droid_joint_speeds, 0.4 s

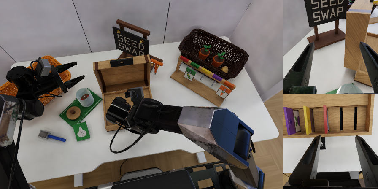R joints 57 124 -91 43 -22 56, 281 -28 123, 45 -4 -89, -5 -100 2, 54. L joints 1 135 -64 -62 -67 7, 483 180 190, 39 -92 -6, -92 -39 0, 70. Camera 45 7 757, 46 -9 -89, -18 -98 0

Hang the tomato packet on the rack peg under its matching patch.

[0.02, 0.07, -0.15, 0.06, 0.06, -0.03, 0.47, 0.00, 0.00, 0.00, 0.00, 0.00, 0.00, 0.28]
